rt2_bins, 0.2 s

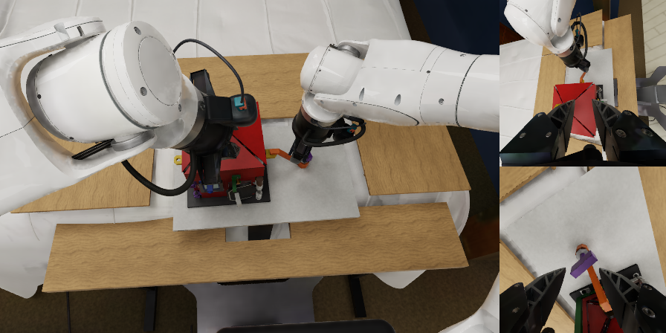R 447 -92 98, 5 7 -100, -89 45 -1, 54. L 342 53 318, 33 -36 -87, -94 -8 -32, 27. Camera 89 34 735, 44 -2 -90, -4 -100 0

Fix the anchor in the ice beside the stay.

0 128 129 128 124 128 228 88 128 128 128 128 128 128 170
